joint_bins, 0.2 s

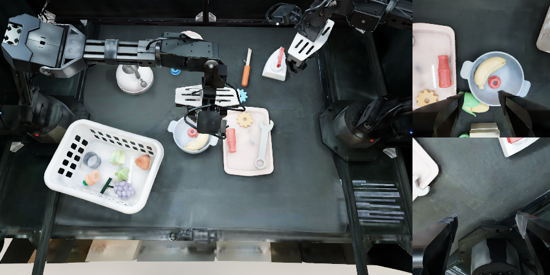R joints -36 -20 31 1 79 5, 131 -267 167, -1 0 -100, 77 -64 -1, 62. L joints 2 28 -24 -12 89 89, -26 -9 142, -18 5 -98, -3 100 6, 43. Camera -318 -13 784, 35 0 -94, 2 -100 0

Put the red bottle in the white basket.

128 128 128 128 128 128 255 131 144 103 127 138 129 172
